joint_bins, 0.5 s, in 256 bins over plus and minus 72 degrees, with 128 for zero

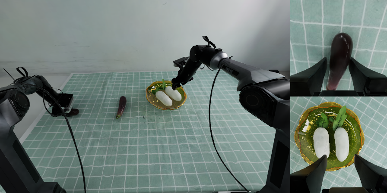R joints 15 123 -111 4 64 -19, 486 -153 134, 27 15 -95, 54 -84 3, 62. L joints 28 128 -97 -9 62 117, 404 480 22, 5 -6 -100, -100 -8 -5, 47. Camera 6 28 539, 70 1 -71, -1 -100 -2

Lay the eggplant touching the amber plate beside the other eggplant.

128 128 128 128 128 128 154 128 127 127 128 130 127 0
